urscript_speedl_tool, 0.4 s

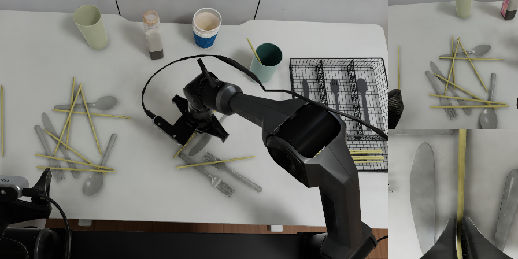R 28 830 297, 0 100 -1, -77 0 64, 4. L -297 578 119, 1 56 83, 100 4 -3, 100. Camera 845, 2 94 33, 100 -2 0

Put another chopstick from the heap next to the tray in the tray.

speedl(in_tool([0.000, 0.002, -0.106, 0.00, 0.00, 0.00]), a=5) # right
rq_move(255) # right
speedl(in_tool([0.000, 0.000, 0.000, 0.00, 0.00, 0.00]), a=5) # left
rq_move(0) # left
